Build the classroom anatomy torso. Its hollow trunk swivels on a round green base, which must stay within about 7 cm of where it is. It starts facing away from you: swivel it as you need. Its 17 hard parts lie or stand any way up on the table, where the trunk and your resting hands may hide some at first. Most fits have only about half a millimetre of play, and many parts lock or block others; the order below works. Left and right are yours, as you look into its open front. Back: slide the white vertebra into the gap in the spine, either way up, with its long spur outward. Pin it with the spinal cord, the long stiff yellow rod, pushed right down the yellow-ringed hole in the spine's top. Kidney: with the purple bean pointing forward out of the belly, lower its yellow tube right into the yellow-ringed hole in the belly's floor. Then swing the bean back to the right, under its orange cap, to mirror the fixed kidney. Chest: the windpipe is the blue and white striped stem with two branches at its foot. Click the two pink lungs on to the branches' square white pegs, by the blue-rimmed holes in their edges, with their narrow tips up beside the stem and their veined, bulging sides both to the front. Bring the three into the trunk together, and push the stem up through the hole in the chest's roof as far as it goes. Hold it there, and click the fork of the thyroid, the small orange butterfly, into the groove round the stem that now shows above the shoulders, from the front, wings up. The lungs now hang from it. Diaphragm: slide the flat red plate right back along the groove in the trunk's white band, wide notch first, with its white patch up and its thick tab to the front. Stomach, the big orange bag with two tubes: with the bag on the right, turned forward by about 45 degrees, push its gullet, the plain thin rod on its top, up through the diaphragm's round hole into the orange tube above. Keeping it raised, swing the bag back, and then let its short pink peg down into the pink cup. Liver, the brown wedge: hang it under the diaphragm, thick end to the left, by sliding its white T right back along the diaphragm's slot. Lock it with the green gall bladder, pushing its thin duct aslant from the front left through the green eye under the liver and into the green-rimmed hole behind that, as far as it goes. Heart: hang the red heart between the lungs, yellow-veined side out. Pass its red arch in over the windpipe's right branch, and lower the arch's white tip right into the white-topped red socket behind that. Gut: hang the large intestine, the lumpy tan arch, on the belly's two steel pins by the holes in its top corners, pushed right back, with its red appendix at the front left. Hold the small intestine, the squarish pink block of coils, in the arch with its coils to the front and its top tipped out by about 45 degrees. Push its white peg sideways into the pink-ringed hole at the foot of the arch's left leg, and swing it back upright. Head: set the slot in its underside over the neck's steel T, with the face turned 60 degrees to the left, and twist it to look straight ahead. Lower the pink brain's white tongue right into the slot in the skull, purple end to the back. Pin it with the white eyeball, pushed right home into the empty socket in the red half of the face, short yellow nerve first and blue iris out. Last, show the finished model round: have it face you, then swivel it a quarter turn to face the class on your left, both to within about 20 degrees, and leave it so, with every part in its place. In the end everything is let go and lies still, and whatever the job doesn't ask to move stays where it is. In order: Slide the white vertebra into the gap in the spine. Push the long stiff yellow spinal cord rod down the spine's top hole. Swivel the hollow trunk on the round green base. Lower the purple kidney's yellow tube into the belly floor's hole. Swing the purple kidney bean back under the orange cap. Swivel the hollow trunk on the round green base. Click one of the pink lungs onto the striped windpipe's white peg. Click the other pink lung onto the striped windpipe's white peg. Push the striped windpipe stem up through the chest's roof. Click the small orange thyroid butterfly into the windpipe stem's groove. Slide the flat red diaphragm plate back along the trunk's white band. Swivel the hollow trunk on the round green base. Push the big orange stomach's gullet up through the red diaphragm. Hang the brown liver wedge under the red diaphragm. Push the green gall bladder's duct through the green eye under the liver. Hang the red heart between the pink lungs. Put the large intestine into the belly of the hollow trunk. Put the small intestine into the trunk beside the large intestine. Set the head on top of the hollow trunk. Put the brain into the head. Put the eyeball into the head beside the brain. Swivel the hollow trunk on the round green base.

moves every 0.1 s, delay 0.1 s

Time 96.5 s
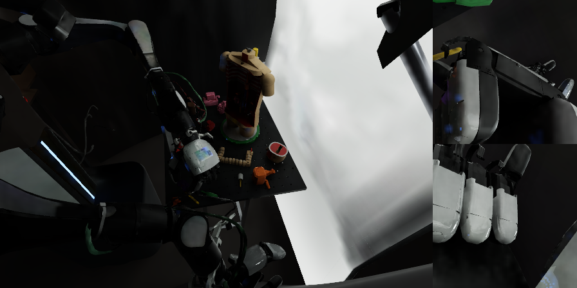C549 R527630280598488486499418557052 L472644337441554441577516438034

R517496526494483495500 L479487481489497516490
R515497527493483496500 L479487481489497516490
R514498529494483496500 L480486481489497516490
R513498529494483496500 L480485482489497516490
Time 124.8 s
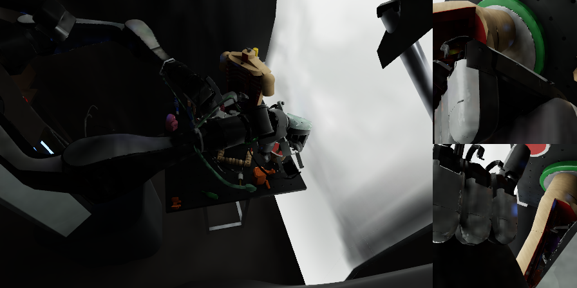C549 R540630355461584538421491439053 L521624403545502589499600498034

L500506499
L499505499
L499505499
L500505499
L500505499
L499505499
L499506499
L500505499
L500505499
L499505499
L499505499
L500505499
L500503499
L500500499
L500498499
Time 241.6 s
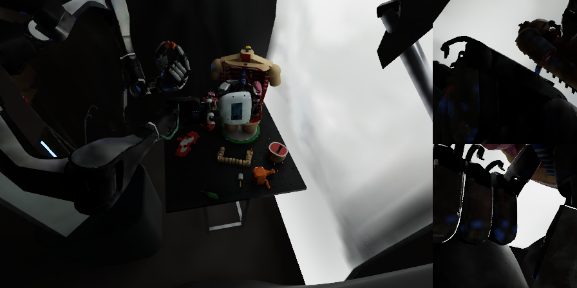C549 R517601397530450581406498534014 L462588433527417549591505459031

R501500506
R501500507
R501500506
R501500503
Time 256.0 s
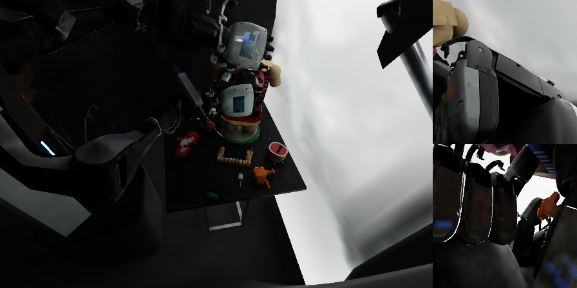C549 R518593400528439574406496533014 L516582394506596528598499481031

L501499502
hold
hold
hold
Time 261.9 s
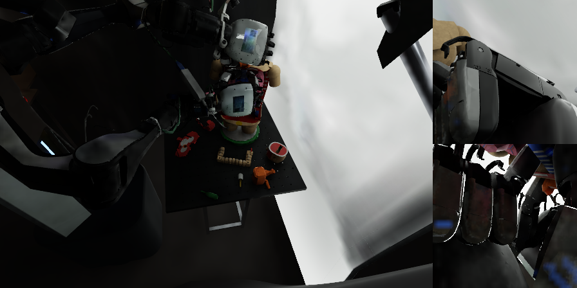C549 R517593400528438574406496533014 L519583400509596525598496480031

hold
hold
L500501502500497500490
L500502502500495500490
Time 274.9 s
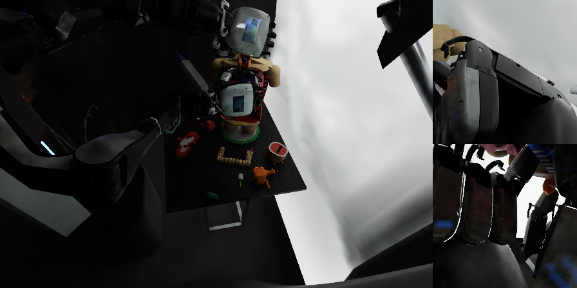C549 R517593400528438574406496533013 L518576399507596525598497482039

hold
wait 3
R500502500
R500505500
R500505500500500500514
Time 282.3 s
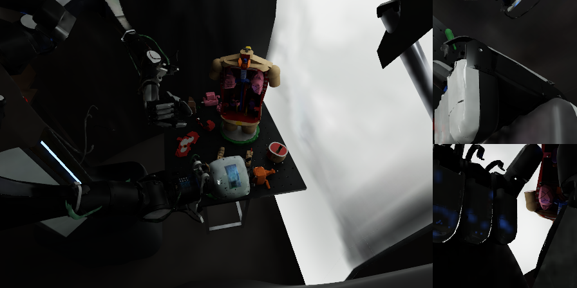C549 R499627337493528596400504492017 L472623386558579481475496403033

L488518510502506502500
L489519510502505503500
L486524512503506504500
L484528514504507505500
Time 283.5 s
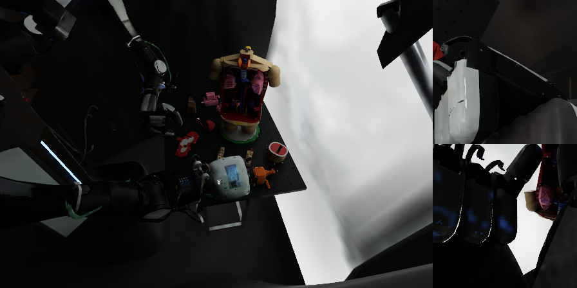C549 R499627337493528596400504492017 L460644397545587480458501409033

L498507502501501501500
L498507502
L498507502501501501500
L498505501
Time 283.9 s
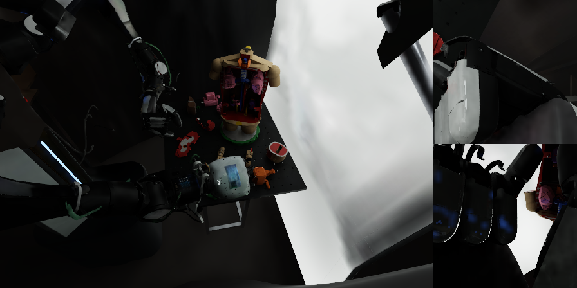C549 R499627337493528596400504492017 L459647398544587480457502410033

hold
hold
hold
L503514494499499500500
L505527489498498500500
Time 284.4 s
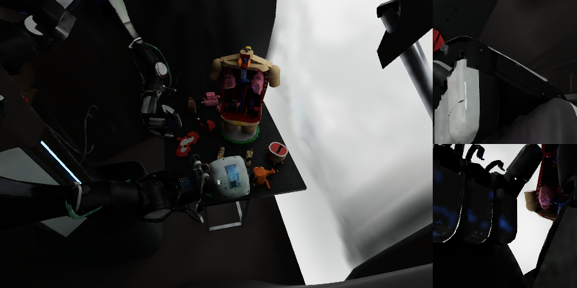C549 R499627337493528596400504492017 L459648398544587480456502410033

L504530490
L503524492
L502514495500500501486
L501507498500500500486
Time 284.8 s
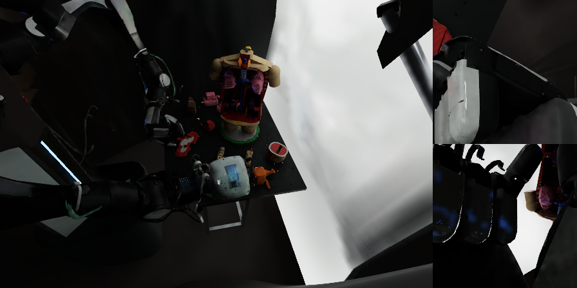C549 R499627337493528596400504492017 L461657395544587479457500410031

L500504500500500500474
L499503499500500501480
L498502499500500501489
L498502499500500501489
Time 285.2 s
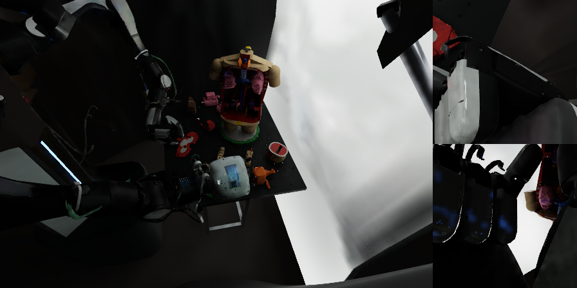C549 R499627337493528596400504492017 L461658395545587479457500410014

L498502499500500501489
L499496499
L499489499
L497471502
L494455504
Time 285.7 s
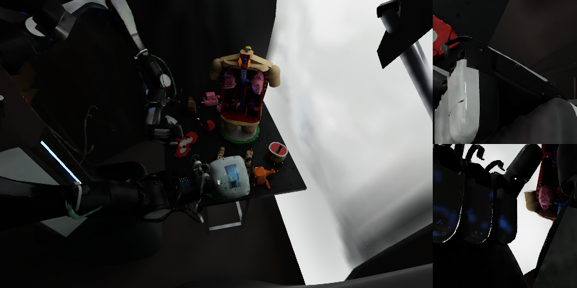C549 R499627337493528596400504492017 L460657395542589480458500409014

L499464505499499497490
L503483505500499497490
L503496503
L502497502
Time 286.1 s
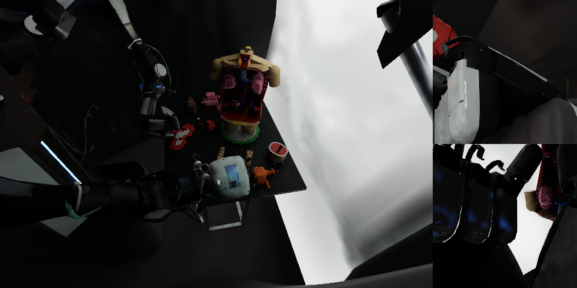C549 R499627337493528596400504492017 L459647395543588480458500409014

L502496501
L502497501
L502497501
L501498500
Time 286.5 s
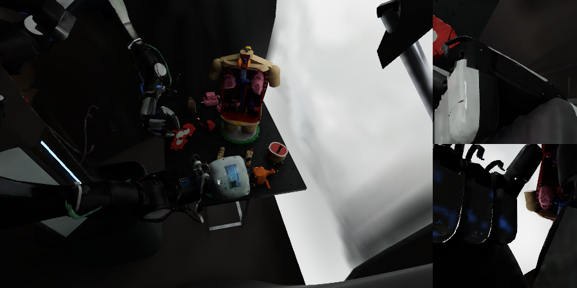C549 R499627337493528596400504492017 L459647396543588480458500409014

hold
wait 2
L512499491501496499490
L523498481502492498490
L529497474501490497490
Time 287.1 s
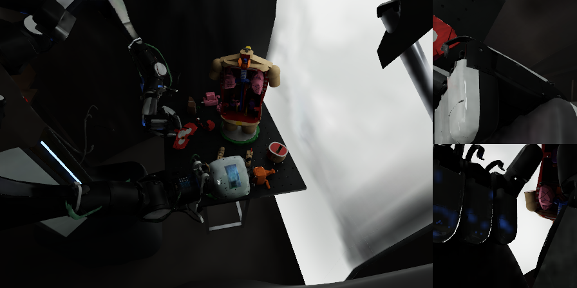C549 R499627337493528596400504492017 L463647395545588484462503408014

L517498479500495498490
L517497481501494499490
L525495481502491498490
L532493478502488497490
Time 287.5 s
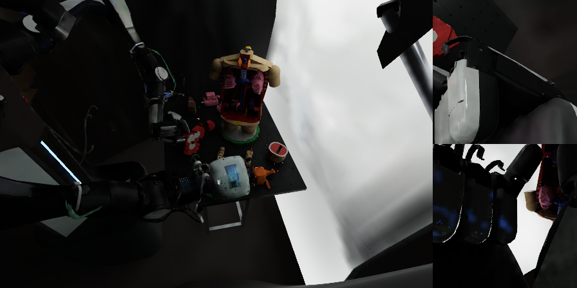C549 R499627337493528596400504492017 L471645388549587490472505404014

L518496483500493499490
L519495485501493499490
L526492485502489499490
L530490484502488497490
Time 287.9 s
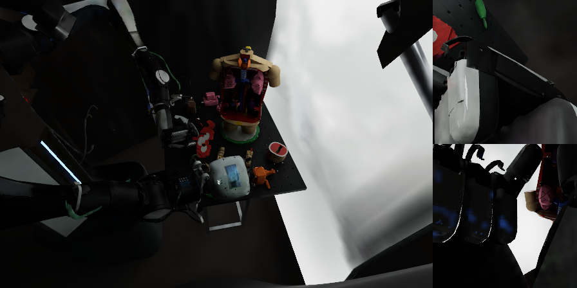C549 R499627337493528596400504492017 L480643382551586499485507401014

L529488482501487498490
L530489484501485499490
L524490488501489498490
L523489489501487499490
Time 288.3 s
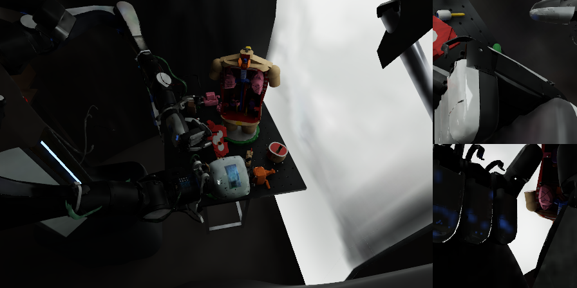C549 R499627337493528596400504492017 L492638378553584510504510401014

L527486490500483500490
L531482491500481499490
L529481491500482498490
L525482493501481498490
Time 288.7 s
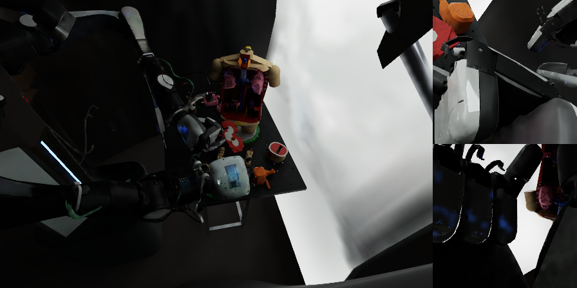C549 R499627337493528596400504492017 L502633376549584522528510404014

L522482495501481499490
R503504510505504505538 L519482496500481499490
R506508520509507509538 L517483497499481499490
R504510530512507512529 L514483498499481499490
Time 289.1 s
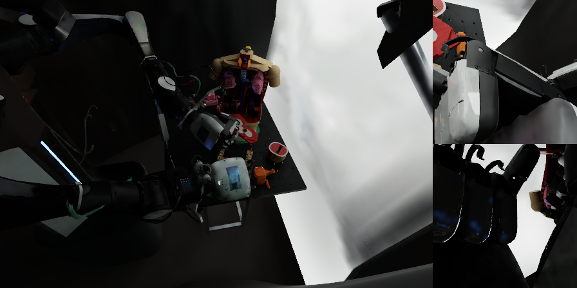C549 R500627338497525597400501496031 L511626376542584535552509415014

R500511534513506514518 L511482499499481499490
R497510536513505515511 L508482499499481499490
R496508536513504515508 L506483500498481499490
R494506539513503515506 L503484500498481499490
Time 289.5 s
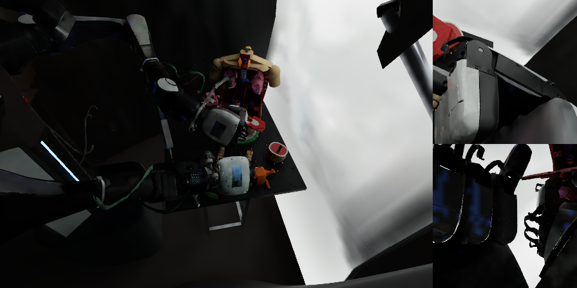C549 R501631349503508600402482505050 L515619377532584543573507432014

R493505540512502515505 L501484501499481499490
R491502542513501515505 L498485501499481499490
R489500542513500514505 L496485500498481499490
R492500528508499509500 L497490499499489499490
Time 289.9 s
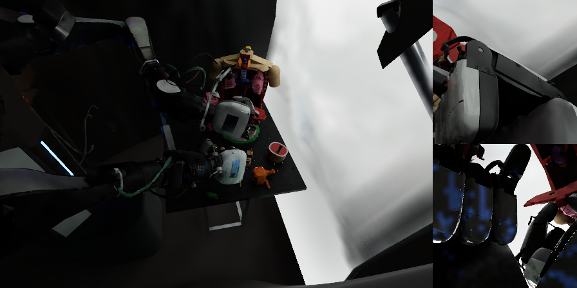C549 R499632363507492599407462504051 L515614379521585548589504454014

R492498527507499509500 L496491498499489499490
R492496528508499510500 L494491501499487499490
R493495526509500509500 L494491501499488499490
R492496524507499507500 L497494500499494499490
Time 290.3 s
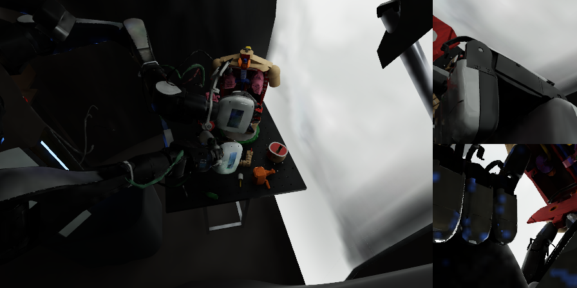C549 R496631373508482598413451499051 L513610380513586550595503470014

R492496521506498506500 L499498501
R494495517505499505500 L500501503
R495496513504499504500 L501501503
R496497511503499504500 L501501503
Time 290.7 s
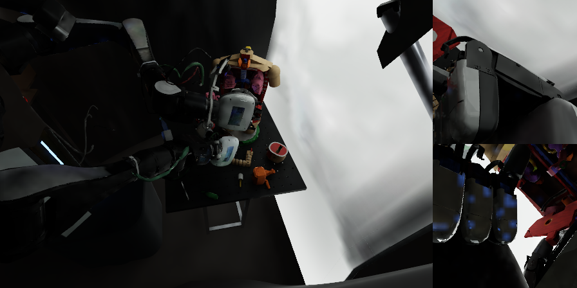C549 R493630380509476597417444494051 L513609380512586550596502473014

R496498510503499503500 L501501503
R497497509503500503500 L501501503
R497498507 L500501502
R499499505 L500501502
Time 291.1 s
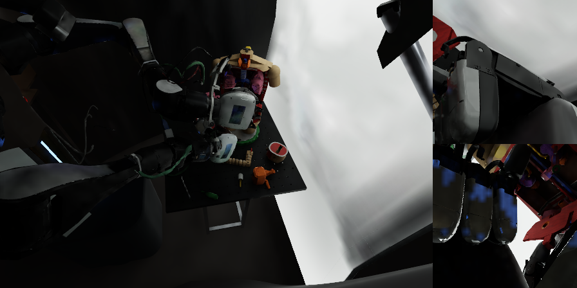C549 R492629383510473596420441491051 L514609381512586550596502473014

R499499503 L500501503
L501501504
L501501504
L501501503
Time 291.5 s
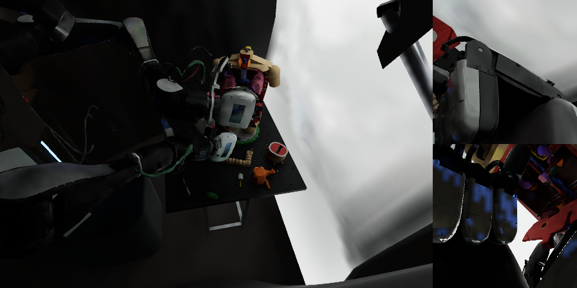C549 R492629384509472596420441491051 L514609382512586550596502473014

hold
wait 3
L499500500
L499499501499499500490
L498499501498498500490
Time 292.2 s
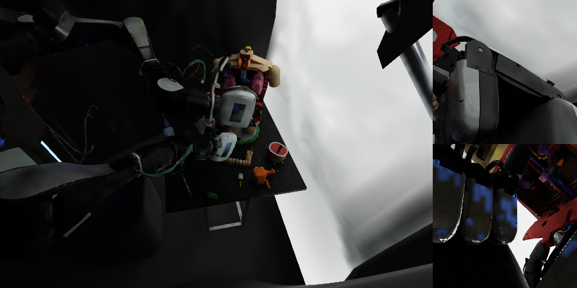C549 R492629384510472596420441491051 L514609383512586549596502473014

L498498502498498499490
L501497506
L503498511
L504499514
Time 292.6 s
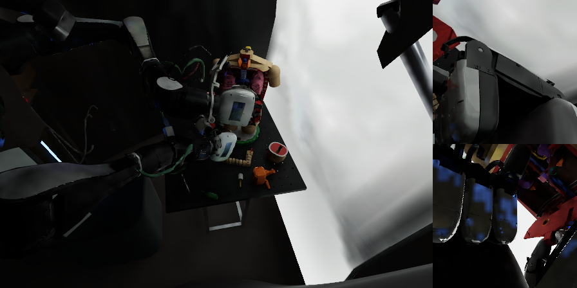C549 R492629384510472596420441491051 L513609384512587548597501474014

L504499515
L504499514
L504499514
L503500511
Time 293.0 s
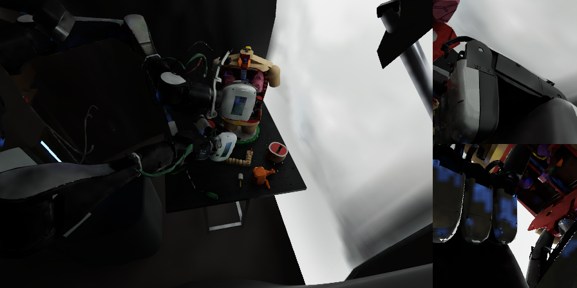C549 R492629384509472596420441491051 L515609389512587547597501475014

L502500509
L502501507
L502501506
L501500505
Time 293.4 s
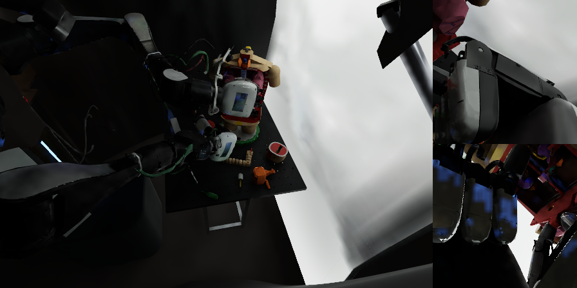C549 R492629384509472596420441491051 L516609392512587547597500475014

L501500504
L501500503
L501500502
L500499502
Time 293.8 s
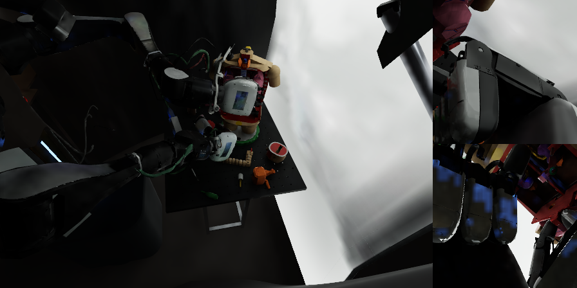C549 R492629384509472596420441491051 L516609393512587547597500475014

L500497501
L501497501
L501497502
L500497502
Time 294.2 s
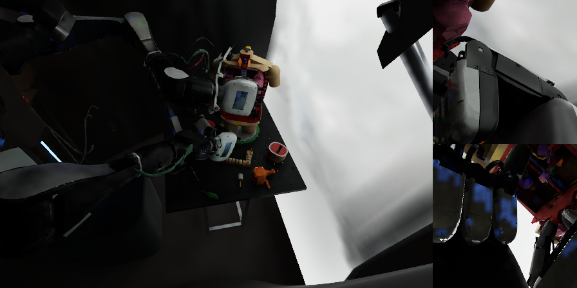C549 R492629384509472596420441491051 L516609393512587547597501475014

L501496502
L501498503
L501500504
L501501505
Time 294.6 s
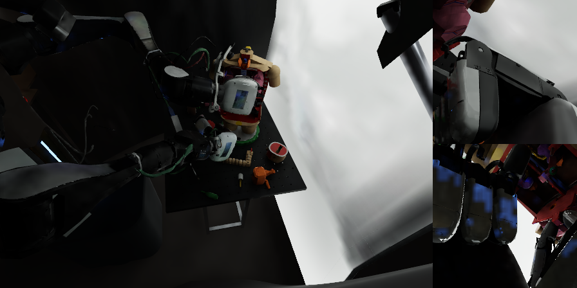C549 R492629384509472596420441491051 L516608393512587547597501474014

L501501505
L501500505
L501500506
L502500507
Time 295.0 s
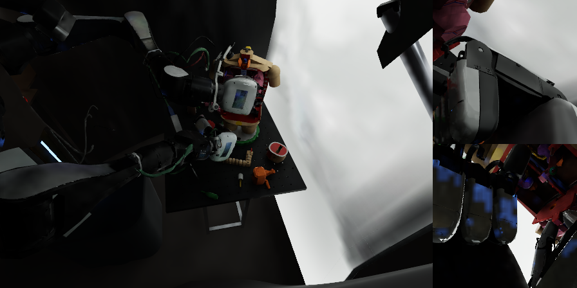C549 R492629384509472596420441491051 L516608393513587547596500474014

L502500508
L502500508
L502500508
L502500508
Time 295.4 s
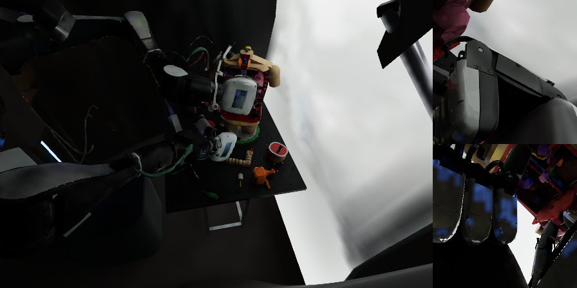C549 R492629384509472596420441491051 L516608393513588547596500473014

L502501508
L502500507
L502500507
L501501507
L501500506
L501501505
L500501504
L498501498
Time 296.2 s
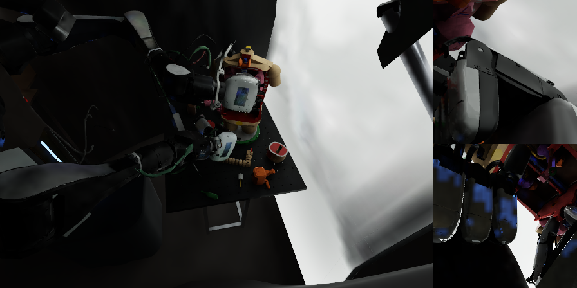C549 R492629384509472596420441491051 L517608397513587548597499475014

L497500489
L497500489
L497500492
L498500493499501501522
L498500494499501501522
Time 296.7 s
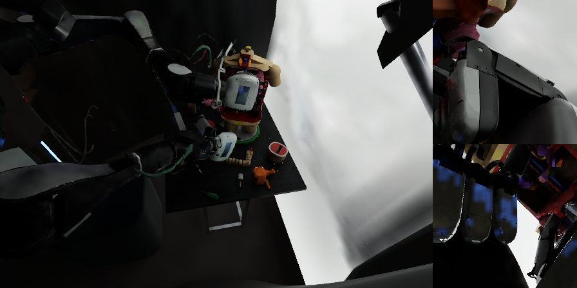C549 R492629384509472596420441491051 L517608398512587549597500476014

L497497491499501500514
L499492488500501499510
L499490487500500499507
L500491487500500499505
